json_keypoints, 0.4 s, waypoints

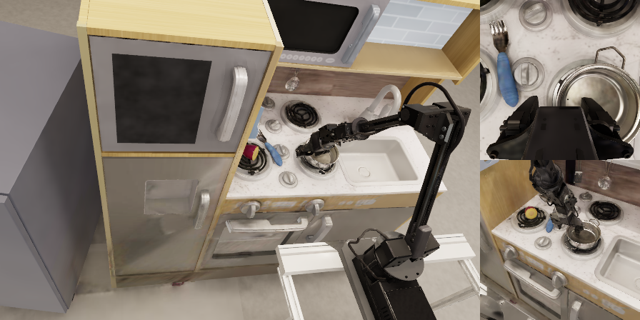R 348 36 48, 40 4 -91, 10 -100 0, 50. Camera -188 505 767, 56 -29 -78, -19 -96 22
{"arm": {"points": [299.1, 31.2, 157.9, 344.2, 70.8, 48.3, 351.1, 1.0, 48.3]}}

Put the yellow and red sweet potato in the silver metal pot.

{"arm": {"points": [304.0, 38.8, 194.5, 340.9, 79.4, 82.1, 352.9, 9.7, 83.1]}}
